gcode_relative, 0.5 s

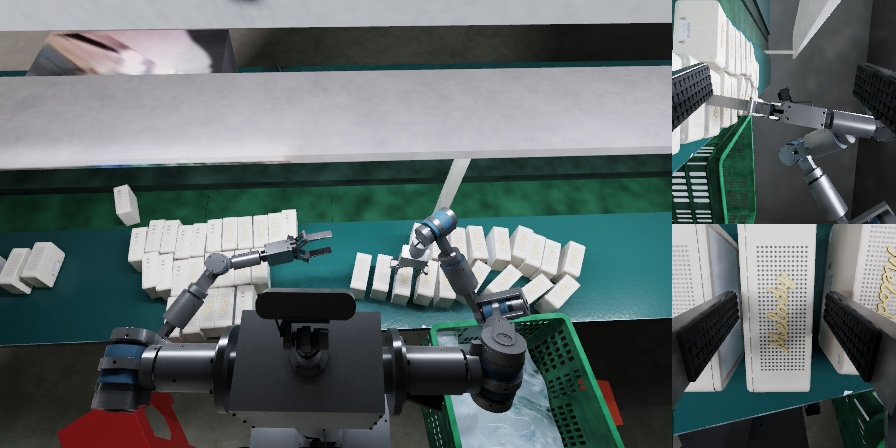R 410 -293 112, 16 -4 -99, -20 -98 1, 61. L 455 -37 245, 26 -97 0, 0 0 100, 92. Camera -185 -38 1352, 54 -1 -84, 1 -100 2

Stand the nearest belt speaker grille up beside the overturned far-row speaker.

T1 G91 G1 X2.6 Y-1.8 Z56.7 A-0.1 B0.1 C-0.3 S93.1
T2 G91 G1 X0.0 Y0.0 Z0.0 A0.0 B0.0 C0.0 S93.2
